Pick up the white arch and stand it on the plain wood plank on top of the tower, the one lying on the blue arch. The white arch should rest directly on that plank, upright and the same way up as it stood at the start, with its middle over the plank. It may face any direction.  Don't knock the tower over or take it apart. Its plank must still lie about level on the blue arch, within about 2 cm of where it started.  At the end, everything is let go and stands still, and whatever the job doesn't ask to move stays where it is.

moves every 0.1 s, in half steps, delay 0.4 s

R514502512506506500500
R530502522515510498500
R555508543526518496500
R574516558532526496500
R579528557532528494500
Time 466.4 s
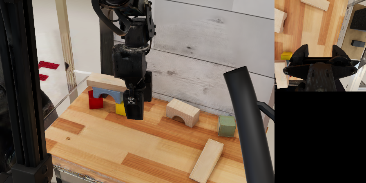C537 R500597365505598483480484403056

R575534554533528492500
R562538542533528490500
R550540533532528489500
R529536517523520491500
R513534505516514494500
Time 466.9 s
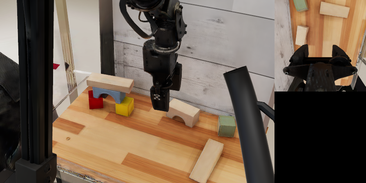C537 R514601377508600505462507408056

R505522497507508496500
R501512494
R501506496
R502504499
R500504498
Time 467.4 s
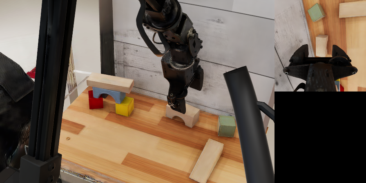C537 R523608385518595525447531421056

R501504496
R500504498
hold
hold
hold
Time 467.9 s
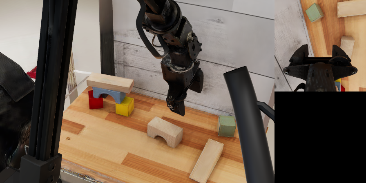C537 R523608385519595526446532422056

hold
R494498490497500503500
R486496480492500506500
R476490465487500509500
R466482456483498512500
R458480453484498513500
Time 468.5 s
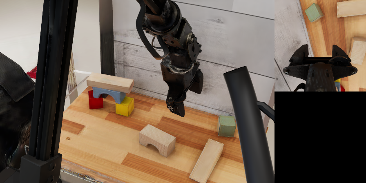C537 R523609385519595525445531422056

R453486449484498513500
R454506460483498512500
R461524474484498513500
R472538487487498511500
R481548493487498511500
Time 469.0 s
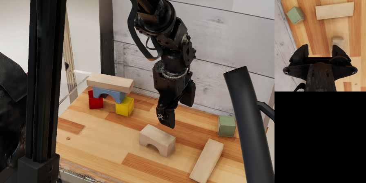C537 R516608372509599511443514419056

R488544499492498506500
R493534502
R494524507
R494520507
R496510509502498500460
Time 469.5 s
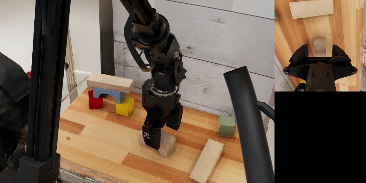C537 R510617367501600499442500418056

R496502507500500500460
R496498507502500500460
R496500507502498500472
R496498507502498500472
R496498507502498500472
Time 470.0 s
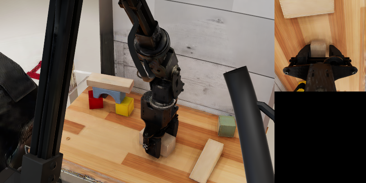C537 R510622367501600499442500418036

R497500505
R499500504
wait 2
R498482501
R498464501
R496432509
R495404513
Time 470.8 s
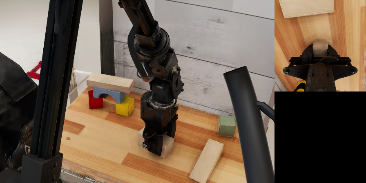C537 R510622367501600499442500418029

R485394537503496497490
R474394555503490497490
R459418574503482497490
R450438584503478497490
R447470582500476498490
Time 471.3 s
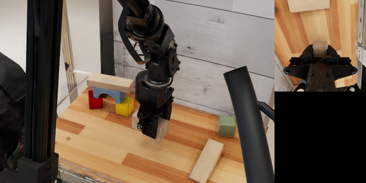C537 R507609369499600498443498418029

R448496576499476498490
R459518556497476497490
R471526542499476498490
R488528524499482498490
R499526512499488498490
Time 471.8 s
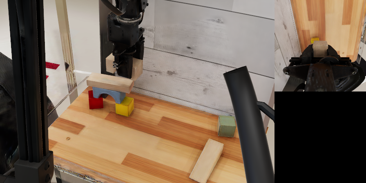C537 R493594391499600502460501409029

R504514507500494498490
R507502504
R507496504
R509494504
R509494504
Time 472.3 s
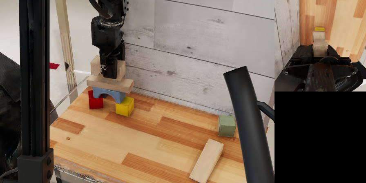C537 R487601396499600499472499404029

R509496504
R508496502
R506498500
R504498501
R504498501
hold
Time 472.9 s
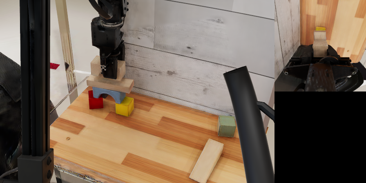C537 R488600396499600500472499404029

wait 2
R499506498
R499512498
R497514495
R498516493499498498490
R498518493499496498490
R498520491
R496518491498498500490
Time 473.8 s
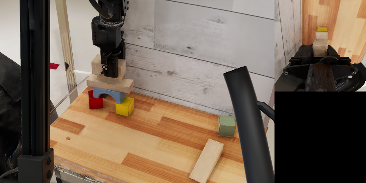C537 R488600397500600502473502404029

R496514493
R496510493
R498506493
R498506493
R496506493
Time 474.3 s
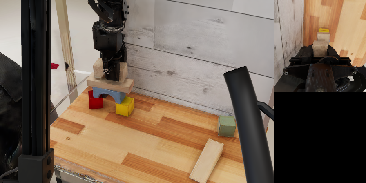C537 R489602398501600503474504404029

R497506495
R499504498
hold
hold
hold
hold
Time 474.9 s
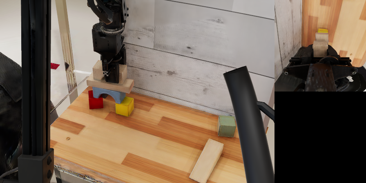C537 R488603397501600503474503403029

R499500498500500500528
R500500498500500500528
R498498500498500500523
R501496502500500500505
R501480502
R502466500
R500448500
R501430504
R502430507
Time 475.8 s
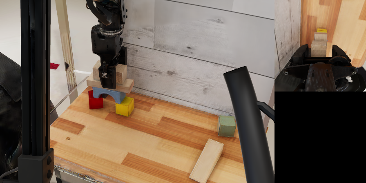C537 R488604396502600502475502403055

R502440507
R503462505
R503478505
R503484503
R501486502
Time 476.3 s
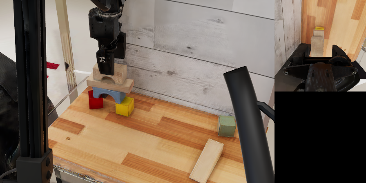C537 R487593395501600500475500403055

R503486503
R503484503
R503488503
R501494502
hold
hold
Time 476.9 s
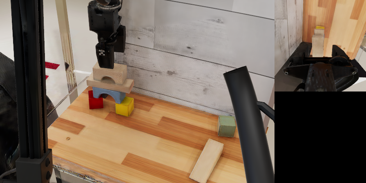C537 R487591396501600501475501403055

hold
hold
hold
hold
hold
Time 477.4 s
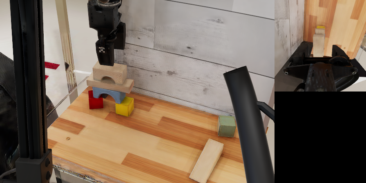C537 R487590396501600501475502403055

hold
hold
hold
hold
hold
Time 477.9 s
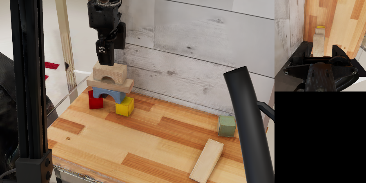C537 R487590396501600502475502403055

hold
hold
hold
hold
hold
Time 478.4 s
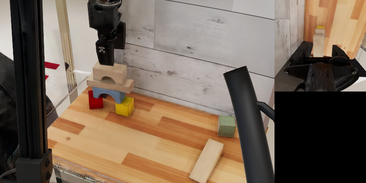C537 R488590396501600502475502403055

done
